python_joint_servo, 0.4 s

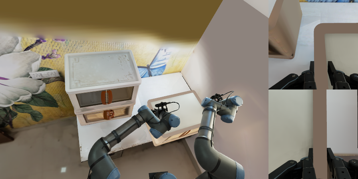R joints -125 -108 -80 -72 102 -48, 495 -830 290, 26 6 -96, 23 -97 0, 26. L joints -147 -144 -30 -81 128 -66, 502 -346 297, 63 14 -76, 23 -97 1, 25. Camera -12 3 1342, 56 -16 -81, -9 -99 13
right.servo_j([-2.181, -1.877, -1.403, -1.257, 1.776, -0.834])
right.gripper.move(0.026)
left.servo_j([-2.570, -2.512, -0.521, -1.405, 2.232, -1.154])
left.gripper.move(0.025)

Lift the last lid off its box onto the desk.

right.servo_j([-2.180, -1.859, -1.338, -1.340, 1.778, -0.833])
right.gripper.move(0.000)
left.servo_j([-2.571, -2.520, -0.419, -1.502, 2.231, -1.155])
left.gripper.move(0.000)
